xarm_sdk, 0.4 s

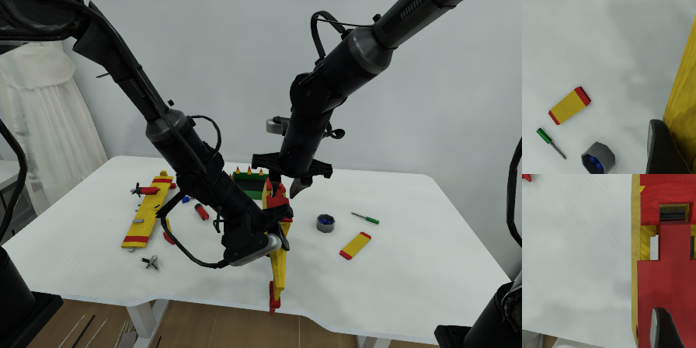R 271 -54 200, 26 20 -95, 14 -98 -16, 31. L 198 -48 114, 13 -55 -82, -6 82 -56, 30. Camera -175 -57 511, 85 9 -52, 11 -99 0
right.set_servo_cartesian([271.3, -53.6, 199.6, -170.1, -16.3, 5.2])
right.set_gripper_position(261)
left.set_servo_cartesian([198.3, -47.8, 113.9, -145.7, 4.2, -172.7])
left.set_gripper_position(257)

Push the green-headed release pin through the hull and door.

right.set_servo_cartesian([286.7, -113.6, 211.1, -170.0, -10.8, -6.1])
right.set_gripper_position(224)
left.set_servo_cartesian([244.0, -74.5, 112.0, -137.3, 2.2, -173.4])
left.set_gripper_position(0)
